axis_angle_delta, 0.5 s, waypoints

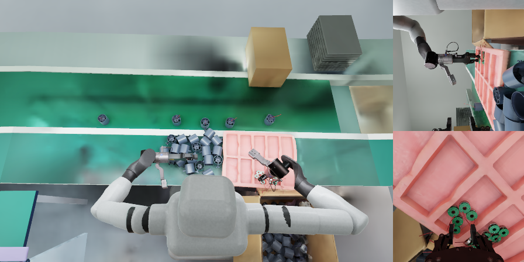R 206 -335 63, 1 0 -100, 62 -78 0, 31. L 291 43 173, 1 -100 0, -1 0 -100, 35. Camera 32 29 1347, 32 0 -95, 0 -100 -1

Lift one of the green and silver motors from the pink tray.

right position: -1.2 0.2 -1.0; rotation: 0.00 0.02 -1.00 14.2; gripper: 3.0
left rotation: -0.06 0.03 -1.00 0.1; gripper: 3.4
